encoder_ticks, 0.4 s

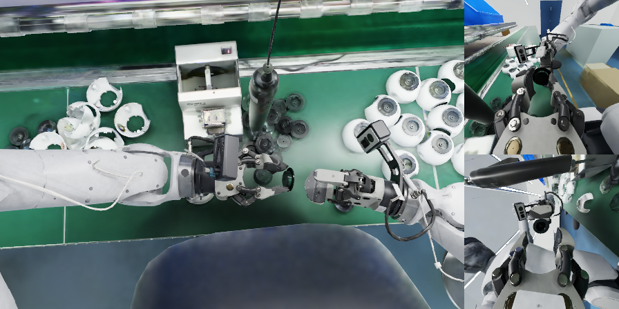R joints -103 -12 72 -117 67 -26 43, 289 -139 172, 28 96 8, -10 11 -99, 54. L joints 166 65 -129 -103 21 -10 54, 293 -83 181, -9 -99 4, -100 9 1, 26. Camera 185 10 904, 21 -1 -98, -7 -100 0
882,1914,2867,720,2812,1753,2542,54,3932,2789,581,873,2282,1940,2664,26

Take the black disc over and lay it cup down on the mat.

880,1873,2851,721,2826,1749,2538,55,3931,2842,615,908,2265,1950,2746,15
